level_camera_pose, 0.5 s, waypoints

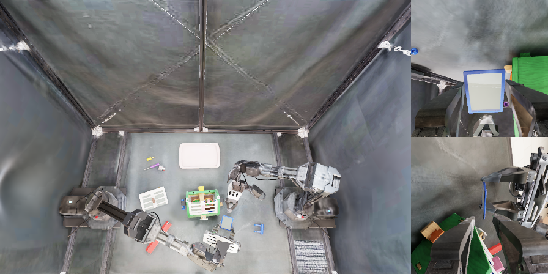R 138 1112 184, -12 72 -68, -28 -68 -67, 22. L 124 1172 116, 31 68 66, -94 13 31, 50. Camera 1243, 2 90 44, 100 -3 0
R535778296488572432472432433022 L531793279531568566406513531050

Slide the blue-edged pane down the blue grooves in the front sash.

R535777296487572431471431433021 L531793279531568566406513531006
